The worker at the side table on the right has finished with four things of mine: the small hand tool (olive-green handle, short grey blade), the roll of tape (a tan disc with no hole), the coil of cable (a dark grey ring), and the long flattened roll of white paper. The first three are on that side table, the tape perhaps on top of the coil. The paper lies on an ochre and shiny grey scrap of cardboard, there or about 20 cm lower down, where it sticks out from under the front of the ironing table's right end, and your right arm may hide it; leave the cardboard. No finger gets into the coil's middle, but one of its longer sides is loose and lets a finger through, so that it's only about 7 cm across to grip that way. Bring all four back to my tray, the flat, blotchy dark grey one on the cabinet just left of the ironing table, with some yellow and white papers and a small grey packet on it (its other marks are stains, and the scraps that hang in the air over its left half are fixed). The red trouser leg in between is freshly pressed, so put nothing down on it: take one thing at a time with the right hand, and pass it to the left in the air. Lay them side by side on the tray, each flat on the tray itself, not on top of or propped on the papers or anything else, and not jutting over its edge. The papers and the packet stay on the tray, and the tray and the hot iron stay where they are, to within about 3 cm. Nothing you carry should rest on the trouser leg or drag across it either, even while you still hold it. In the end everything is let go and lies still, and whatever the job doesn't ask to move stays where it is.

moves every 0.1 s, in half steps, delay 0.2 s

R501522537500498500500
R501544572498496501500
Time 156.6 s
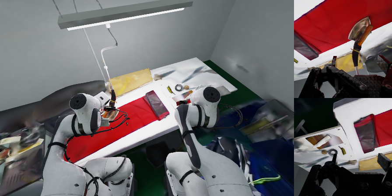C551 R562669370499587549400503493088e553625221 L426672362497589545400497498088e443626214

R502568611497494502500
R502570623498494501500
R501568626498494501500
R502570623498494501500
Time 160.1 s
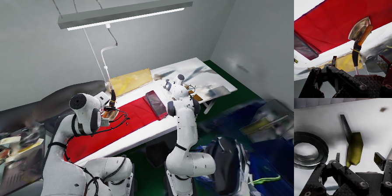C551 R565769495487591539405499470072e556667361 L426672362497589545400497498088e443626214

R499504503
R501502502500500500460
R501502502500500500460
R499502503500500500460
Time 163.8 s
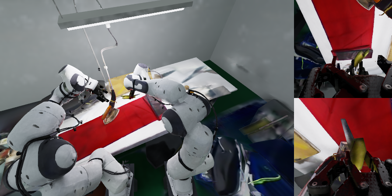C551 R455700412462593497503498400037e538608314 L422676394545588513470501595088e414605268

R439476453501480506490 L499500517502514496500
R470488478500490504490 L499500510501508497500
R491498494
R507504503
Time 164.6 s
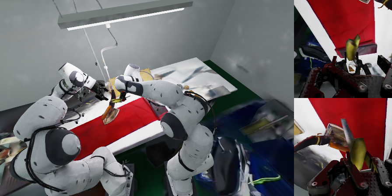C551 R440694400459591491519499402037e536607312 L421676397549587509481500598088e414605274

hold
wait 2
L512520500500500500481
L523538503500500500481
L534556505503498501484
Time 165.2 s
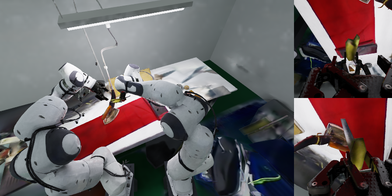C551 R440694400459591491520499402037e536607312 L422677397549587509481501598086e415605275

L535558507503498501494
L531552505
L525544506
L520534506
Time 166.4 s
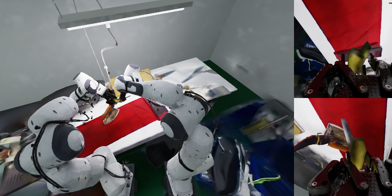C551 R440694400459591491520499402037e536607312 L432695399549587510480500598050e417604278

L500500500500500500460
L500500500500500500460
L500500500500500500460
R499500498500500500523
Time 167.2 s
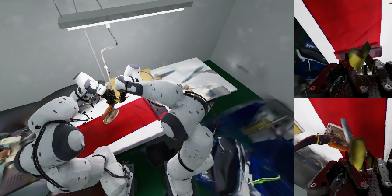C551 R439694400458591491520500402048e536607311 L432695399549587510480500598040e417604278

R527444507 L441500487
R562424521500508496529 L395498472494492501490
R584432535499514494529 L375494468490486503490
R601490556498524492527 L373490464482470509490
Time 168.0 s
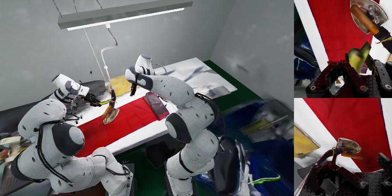C551 R465686414463593498497497400088e542605308 L397693390541591509454512588040e418604278

R604550572500536493500 L390488461477452512490
R603554573502538492500 L393490462479452512490
R602552572502538492500 L396490463480450514490
R602550572503538493500 L401496459482450513490
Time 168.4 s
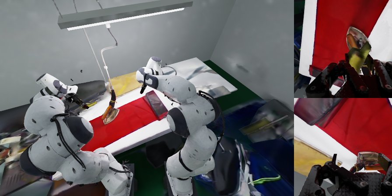C551 R487697429470595507469497405088e544607313 L373691381530595506424520562040e425602285

R605552574504538495500 L399500456483450510490e547520598
R601552575505538497500 L392510448484446512490e530524592
R601550575505538497500 L400506451488448514490
R604550575505538497500 L412502448492448514490
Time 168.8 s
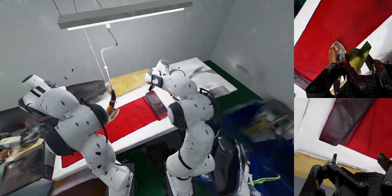C551 R510708444477596517443501418088e547610321 L351691372518598503405517526040e435604300

R604550575506536499500 L403510437491448512490
R601550575507536500500 L408518441492448514490
R601550575507538500500 L411518442493448516490e481516526
R601550575508538502500 L414520435496448516490e478510513
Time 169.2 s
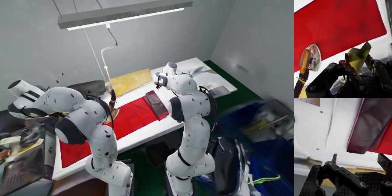C551 R532718459484595527422504438088e549617330 L330692360507600501401507486040e434608310

R600548577508536502500 L413522429498448515490
R602550576509536504500 L416526427498448515490
R602550576510536505500 L419530432499448517490
R602550576510536505500 L420532429501448518490
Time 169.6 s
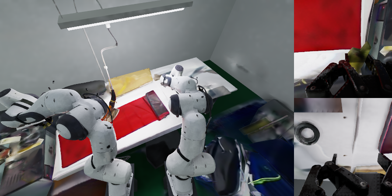C551 R555729474491593536407506463088e553627342 L312696345495600499415495448040e430612315

R603550578510536505500 L420532422504448519490e462518511
R596556578511534507500 L422534421506448517490e457518507
R593568572513532506500 L423534423509448518490
R565586550509522504500 L422536421509450518490
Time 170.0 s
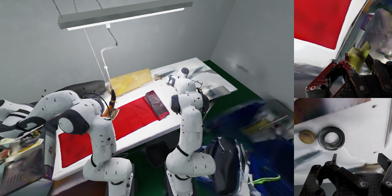C551 R577740489498590544400503491088e558643352 L295702329483598495443486419040e424617321

R533596531507510503500 L421538424509450518490
R505576516 L419534423511450519490
R503554510 L419532423512450521490
R500520504 L425532426513454518490e440528490
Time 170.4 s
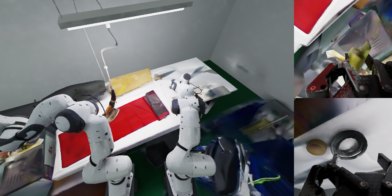C551 R589759498502587549400500505088e562662360 L278709311471596493481487403040e414623324

R498502504 L430532435513458518490e441528484
R498496501 L443520448511468514490
L457518460509476511490
L478510487506488506490
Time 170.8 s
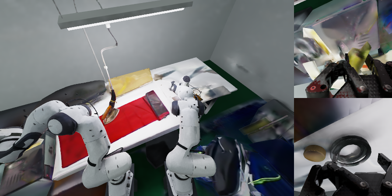C551 R589763498502587550400499505088e563667361 L263715296461592491515496401040e403630323

L493502497
hold
hold
hold
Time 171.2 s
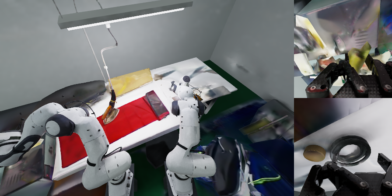C551 R589763498502587550400499504088e563667361 L259717293458590491523500403040e399633323

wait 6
R501522502500504500500 L484526493498490501490
R500544504500508500500 L468552489497482502490
R501552506 L440592482494472506490
R500540507 L428610481496466509490
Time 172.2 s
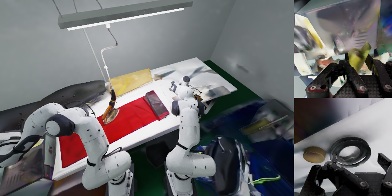C551 R589766498502587549400499506088e563669361 L258720291459590488527500404040e397636323

R502516503 L429612480496468509490
R504504502 L434606484499472510490
R502500503499500498460 L452598489500482507490e453582477
R499502503499500498460 L468598489499492503490e460566473
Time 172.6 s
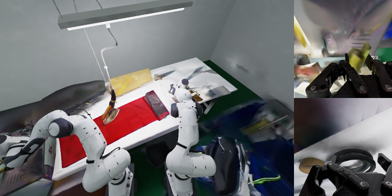C551 R589773499503587550400499508088e563675362 L246742287458587476549499413040e385657325

R499502503500500500460 L480586491
R501502502500500500460 L485576495
R501502502500500500460 L491558501
R501502502500500500460 L494540501
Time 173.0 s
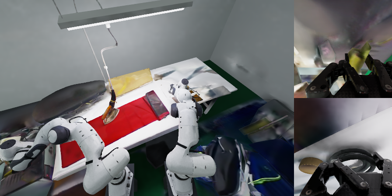C551 R589773499503587549400499507070e563676362 L240761285458587472554499416040e378671321

R500502500500500500460 L496516500
L497508499
L499506498501498502515
L500508500501498502515
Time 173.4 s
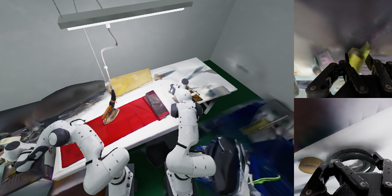C551 R589773499503587549400499507070e563676362 L240768285458586473554499416040e376676320

L500506500500500500515
L500506500502500499509
L500504500
L500504500
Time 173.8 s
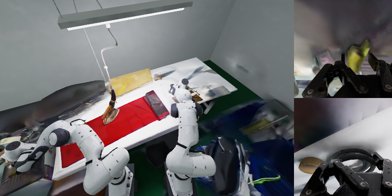C551 R589773499503587549400499507070e563676362 L240768285458586472554500416055e376676320

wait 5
R500482500 L500472500
R500462500 L500442500
R500424500 L521400511
R499400498 L543382521
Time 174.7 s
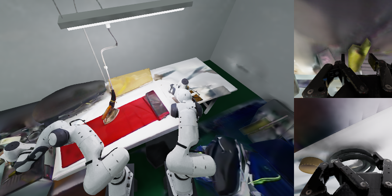C551 R589772499503587549400500507070e563674361 L239765285457586473554501416055e377673320

R490394492497498499490 L563380534
R485400486497496499490 L570386535496502498500
R461412474496488498490 L575398543493512492532e575404527
R446422460492482495490 L582406551492518486532e578404516
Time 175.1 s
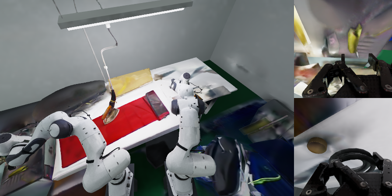C551 R588753499503587549400499506070e561661359 L246741291457587474553501415055e386657327

R425444449491478496490 L586422560489530478529
R420458445491474496490 L588436564486540473520
R421468443492472495490 L584454569486544473510
R421466443492472495490 L580458564487544475500
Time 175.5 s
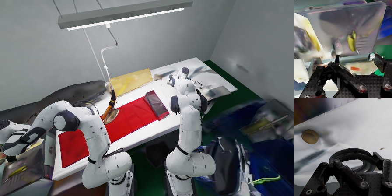C551 R575739491499590544400502492070e557644353 L262722303463590476535489407082e401639330

R417464443492472498490 L579460562489544474500
R417466443492472498490 L580460564491546473500e548440467
R422466444493472497490 L579458565492546475500e543440460
R418466445495472499490 L578458563494546475500
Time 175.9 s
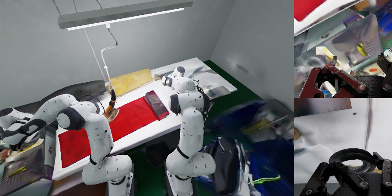C551 R558734479492592537404504471070e554632346 L279714319473594479498477403088e413627328

R417464443495472499490 L578462563495548477500
R421466443495472499490 L577462566495548477500
R419466444496472500490 L578460563497548479500
R418466445496472500490 L578460560498548478500
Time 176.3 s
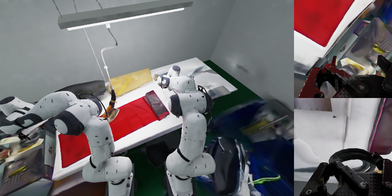C551 R541728468486594530413503451070e551623339 L295705334483597483458478412088e421617320

R419466444496472500490 L580464559501548478500
R419466444497470502490 L580466559501548478500
R419466444497470502490 L582466558502550480500e507474449
R419466444498472504490 L584468554502550480500e503476451
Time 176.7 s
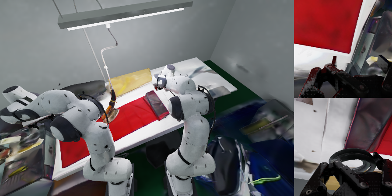C551 R523723456480595523425501434070e549617332 L312696348494599488426487434088e426611312

R419466444499472503490 L584470550505548481500
R419466444499470503490 L584474550506548480500
R419466444499470503490 L589476551507550481500
R420464445499472505490 L590476548509550483500
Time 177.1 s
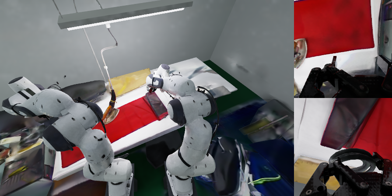C551 R506717445474595516442498419070e547613325 L330689360505600492405502467088e428606303

R419466444499472505490 L591478543511548484500
R419468444500472504490 L593482542513548483500
R419468444501472506490 L596486540514548485500
R421468443501472506490 L596486540514548485500
